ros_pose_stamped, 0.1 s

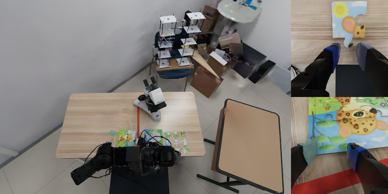R 179 41 15, 25 84 -49, 96 -28 1, 40. L 107 217 14, 34 0 -94, 1 -100 0, 21. Camera -155 -47 1329, 51 -1 -86, 0 -100 1
right_pose: {position: {x: 0.1792, y: 0.0409, z: 0.0151}, orientation: {x: -0.688, y: -0.521, z: -0.407, w: 0.299}}
right_gripper: {position: 0.0397}
left_pose: {position: {x: 0.1069, y: 0.2170, z: 0.0142}, orientation: {x: 0.985, y: 0.005, z: 0.174, w: 0.001}}
left_gripper: {position: 0.0209}

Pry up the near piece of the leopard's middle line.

right_pose: {position: {x: 0.1675, y: 0.0226, z: -0.0055}, orientation: {x: -0.704, y: -0.538, z: -0.370, w: 0.278}}
right_gripper: {position: 0.0400}
left_pose: {position: {x: 0.1055, y: 0.2167, z: 0.0143}, orientation: {x: 0.984, y: 0.004, z: 0.176, w: 0.003}}
left_gripper: {position: 0.0206}
